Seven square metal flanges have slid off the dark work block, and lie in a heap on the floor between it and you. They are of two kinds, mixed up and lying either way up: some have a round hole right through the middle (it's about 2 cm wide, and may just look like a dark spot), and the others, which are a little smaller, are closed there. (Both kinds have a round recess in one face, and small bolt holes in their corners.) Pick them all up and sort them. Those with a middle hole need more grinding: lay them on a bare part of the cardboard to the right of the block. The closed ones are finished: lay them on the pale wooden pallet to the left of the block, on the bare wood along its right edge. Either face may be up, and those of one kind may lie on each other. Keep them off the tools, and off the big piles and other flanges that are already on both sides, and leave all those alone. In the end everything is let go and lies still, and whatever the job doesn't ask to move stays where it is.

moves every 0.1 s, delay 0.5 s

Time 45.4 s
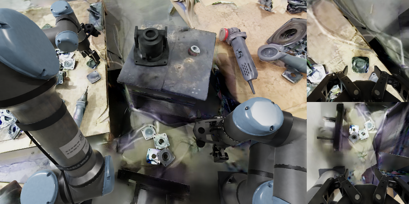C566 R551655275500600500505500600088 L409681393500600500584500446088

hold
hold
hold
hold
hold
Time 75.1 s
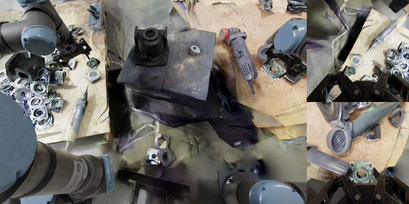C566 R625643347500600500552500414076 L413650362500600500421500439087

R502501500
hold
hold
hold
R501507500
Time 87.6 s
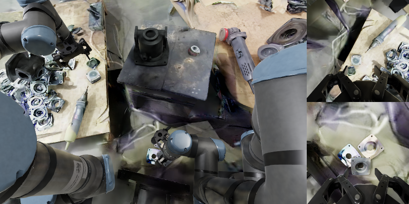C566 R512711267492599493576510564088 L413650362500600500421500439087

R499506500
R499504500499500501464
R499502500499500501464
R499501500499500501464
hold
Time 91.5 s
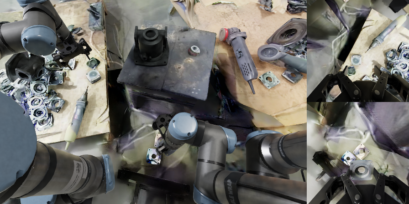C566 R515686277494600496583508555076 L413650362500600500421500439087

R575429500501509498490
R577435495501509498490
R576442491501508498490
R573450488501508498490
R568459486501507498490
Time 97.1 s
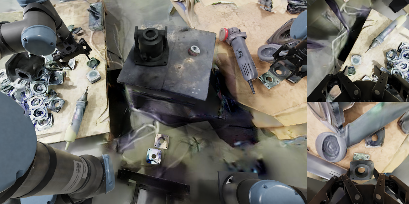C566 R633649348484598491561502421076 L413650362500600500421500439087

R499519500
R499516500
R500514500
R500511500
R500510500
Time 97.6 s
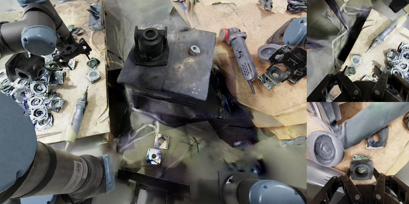C566 R633655348485598490560501420076 L413650362500600500421500439087

R500507500500500500514
R500505500500500500512
R500503500500500500512
R500502500500500500512
R500501500500500500510
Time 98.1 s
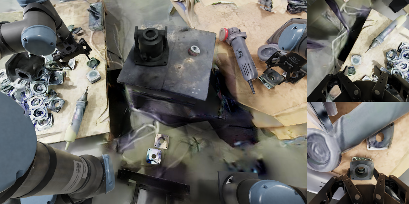C566 R633660348485598490560501420076 L413650362500600500421500439087

hold
R500495500
R500488500
R500482500
R500477500
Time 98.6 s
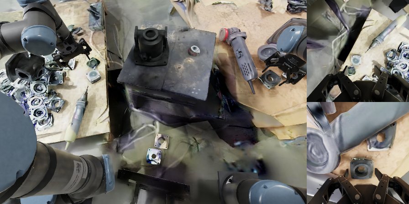C566 R633662348485598490560501420088 L413650362500600500421500439087

R500474500
R500473500
R500473501
R500473501
R500473501
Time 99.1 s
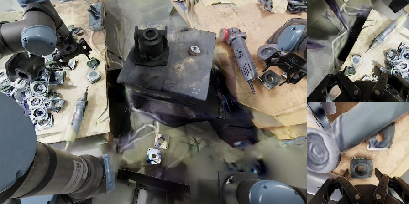C566 R633660347485598490560501420088 L413650362500600500421500439087

R500473501
R500479501
R500484501
R500490500
R500494500
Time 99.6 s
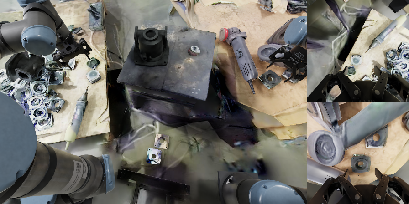C566 R633653347485598490560501420088 L413650362500600500421500439087

R500496500
R500497500
R500497501
R500497501
R500498501
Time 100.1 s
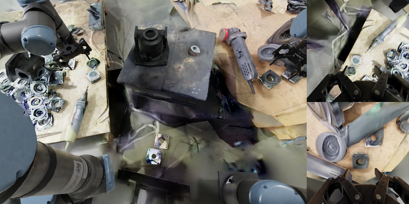C566 R633648348485598490560501420088 L413650362500600500421500439087

hold
hold
hold
R495498499
R481495495500497499500
R460489489500494498500
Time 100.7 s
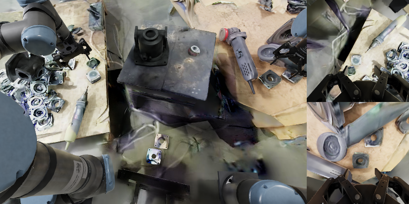C566 R633647348485598490560501420088 L413650362500600500421500439087

R436484479500490497500
R415480467501487496500
R398477452502484496500
R389479437502481495500
R413485447502484496500
R415489436503483496500
R420494426503481496500
R421500413504479496500
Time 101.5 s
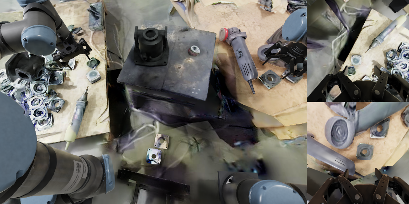C566 R619643344488599490566500425088 L413650362500600500421500439087

R426508404505477496500
R437516402506476496500
R451524406506476497500
R464529415506477498500
R475533426505479499500
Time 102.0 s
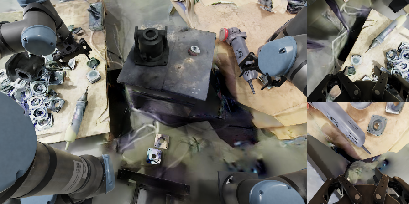C566 R587637324494599491580499440088 L413650362500600500421500439087

R483533440505482499500
R489530453504486499500
R494524467503490500500
R497517480502493500500
R499510489501496500500
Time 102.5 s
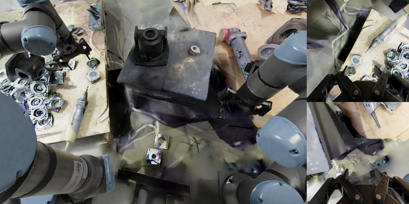C566 R569642297499600497592499461088 L413650362500600500421500439087

R500506494
R500504497
R501502498
R501502499
hold
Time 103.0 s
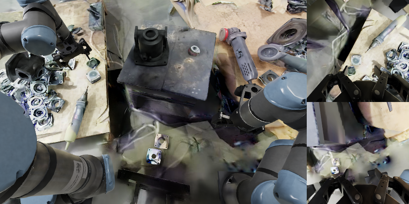C566 R566649286500600500596500472088 L413650362500600500421500439087

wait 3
R497502501
R488505504
R474509508
R456516512500499500500
R438524513500498500500
R422533513500497500500
R409544508500497500500
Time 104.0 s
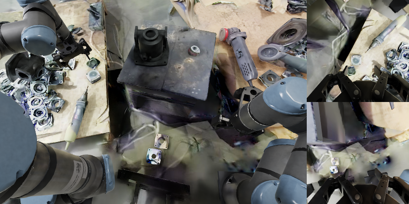C566 R566650285500600500596500473088 L413650362500600500421500439087

R400554502499496500500
R395564493499496500500
R395573482499496500500
R420559482500497500500
R424563475500497500500
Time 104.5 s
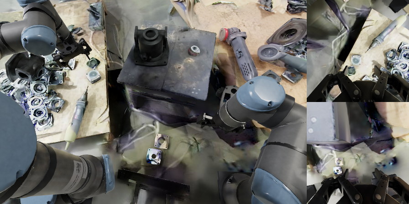C566 R550656289500600500597500475088 L413650362500600500421500439087

R430567468
R433574461500497500500
R438578456500497499500
R447576454500497499500
R458569456500497500500
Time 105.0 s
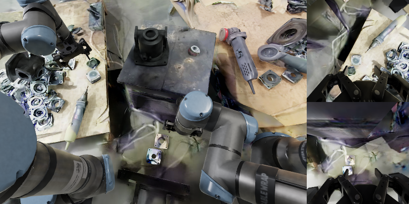C566 R523673287500600500598500478088 L413650362500600500421500439087

R469558462
R479543472
R488528481
R493516489
R496508494
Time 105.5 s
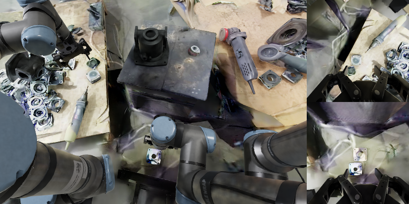C566 R502697275501600500598499482088 L413650362500600500421500439087

R498504497
R499502499
hold
hold
hold
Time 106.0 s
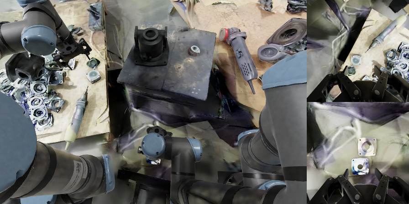C566 R497707269500600500599500483088 L413650362500600500421500439087

R499506499
R499512499
R499518498500499499500
R499521498
R499523498
R498521499
R498519499
R498517499
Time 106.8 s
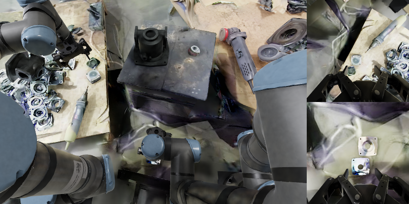C566 R497709268500600500599500483088 L413650362500600500421500439087

R499514499
R499512500
R499509500
R499506500
R499504500500500500464
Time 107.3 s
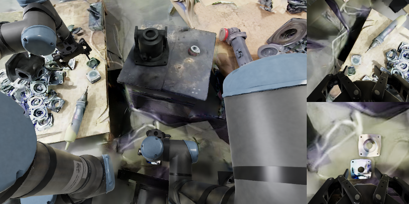C566 R497715268501600500599499484088 L413650362500600500421500439087

R499502500500500500464
R499501500500500500464
hold
R499500500500500500476
R499500500500500500475
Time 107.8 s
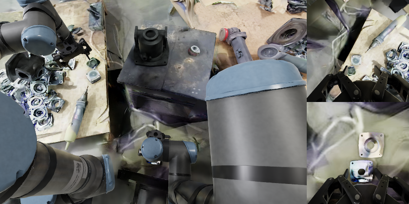C566 R496718268501600500599499484088 L413650362500600500421500439087

R499494500500500500475
R499488500
R499482500
R499478500
R499476500
R500479500
R500484500
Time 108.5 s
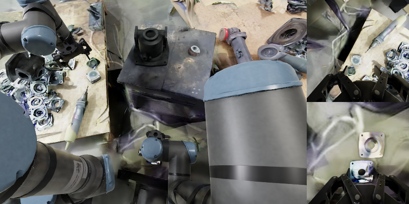C566 R496718268501600500599498484076 L413650362500600500421500439087

R500490500
R500494500
R500497500
hold
hold
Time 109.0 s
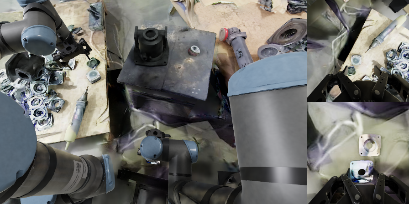C566 R496712268501600500599499484076 L413650362500600500421500439087

hold
R500497501
R499492505500503500490
R498483511500506500490
R497472519500509500490
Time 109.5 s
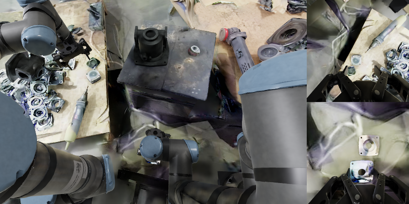C566 R496711268501600500599499484076 L413650362500600500421500439087

R496459527500513501490
R498446535500516501490
R503433542500520501490
R510421547500523500490
R519410551500525500490
R531400552500527500490
R543392551500528500490
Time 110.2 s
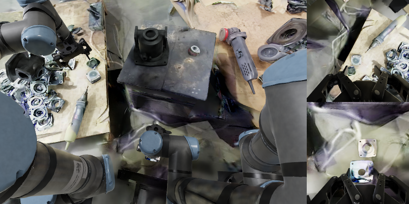C566 R496703273501600500597499476076 L413650362500600500421500439087

R537415538500522500490
R547412534500522501490
R558409529501523501490
R571402526501525501490
R559421519501520500490
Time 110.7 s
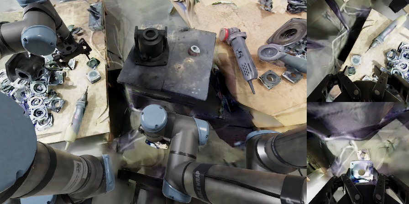C566 R500681286501600499589499455076 L413650362500600500421500439087

R568420513500521500490
R574422506500521500490
R582421500500522500490
R586423493500522500490
R584430488500520500490
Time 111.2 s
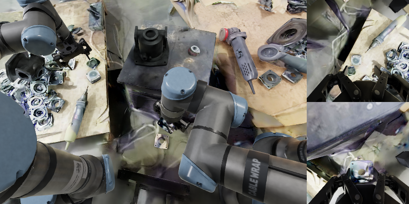C566 R515653296500600500576499435076 L413650362500600500421500439087

R576440484500518500490
R563452484500514500490
R547466487501511501490
R530478491501507501490
R517487495500504500490
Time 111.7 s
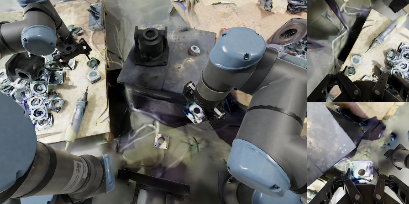C566 R538630297500600500559499420076 L413650362500600500421500439087

R509493497
R504496499
R502498500
hold
hold
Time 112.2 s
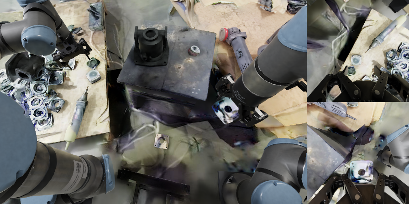C566 R555616293500600500548500412076 L413650362500600500421500439087

hold
hold
R500501503501501501490
R502505510501506501490
R506511521501512502490
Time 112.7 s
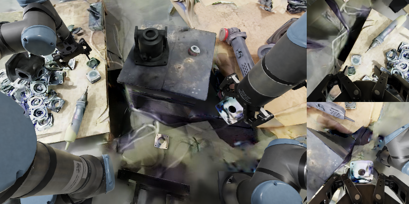C566 R557615293500600500546499411076 L413650362500600500421500439087

R513519534501520502490
R522527547501528503490
R535535559502535504490
R550542568502541504490
R567549572503546504490
R585555572504550504490
R603560567504552505490
R584547548503541504490
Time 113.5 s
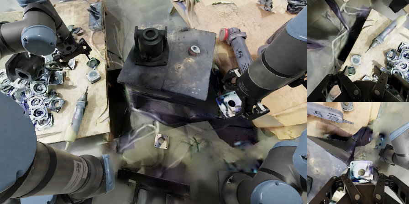C566 R560619300498600501533501406076 L413650362500600500421500439087

R595549539504541504490
R602550528504541503490
R614553520504544503490
R592542512503535502490
R593542503503534502490
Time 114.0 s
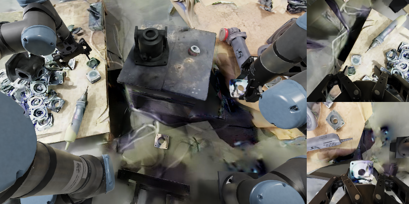C566 R583635323495600506481505402076 L413650362500600500421500439087

R590540495503532502490
R587539490503531501490
R578535487503528501490
R560527487503521501490
R540518490502514501490
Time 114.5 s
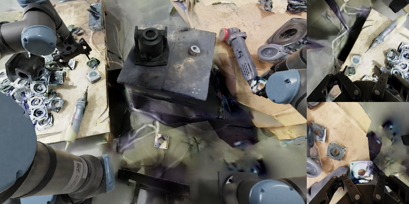C566 R610647329496599512446508416076 L413650362500600500421500439087

R523511493501508500490
R512506496501504500490
R505503498
R502502499
hold
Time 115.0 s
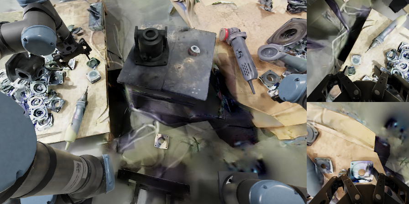C566 R635658326499599516423509437076 L413650362500600500421500439087

hold
hold
R500507499
R500512498499501500490
R500517498
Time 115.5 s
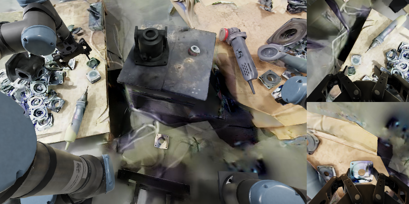C566 R638660326499599517421510439076 L413650362500600500421500439087

R500515498
R500514499
R500513499
R500511500
R500510500
R500507500500500500514
R500505500500500500512
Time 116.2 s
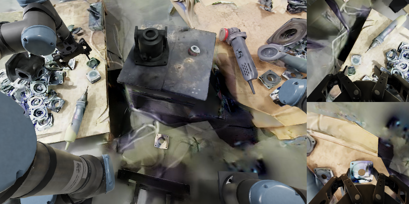C566 R638663325499599516420509440076 L413650362500600500421500439087

R500503500500500500512
R500502500500500500512
R500501500500500500510
hold
R500495499
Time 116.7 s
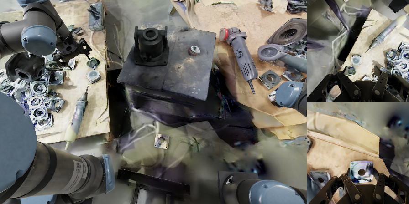C566 R638666325499599516420509440076 L413650362500600500421500439087

R500489499
R500483499
R500477501
R500475501
R500475501
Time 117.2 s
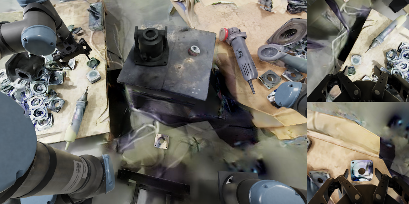C566 R638667325499599516420509440088 L413650362500600500421500439087

R500481501
R500486501
R500492501
R500495500
R500497500
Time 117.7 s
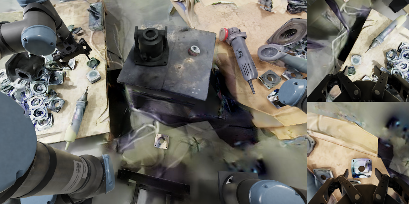C566 R638662325499599516420509440088 L413650362500600500421500439087

R500498500
R500498501
R500498501
hold
hold
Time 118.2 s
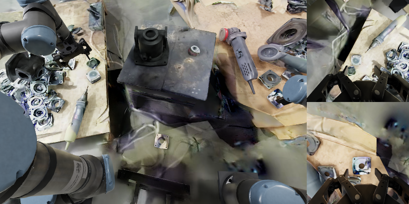C566 R638659325499599516420509440088 L413650362500600500421500439087

R496498501
R484496502500497501500
R466494502499494501500
R444491502498489501500
R422489498497485501500
R403486493496481500500
R389485484495477500500
R381485473494474499500
R379486461494472499500
R381487449494471498500
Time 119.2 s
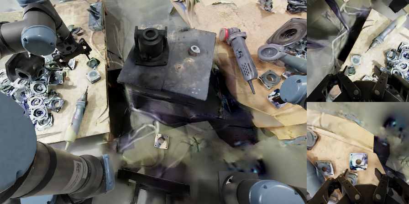C566 R631657326498599515423508437088 L413650362500600500421500439087

R389490439494470497500
R400492432495470497500
R413495427495470496500
R427497427496471496500
R441500429497473496500
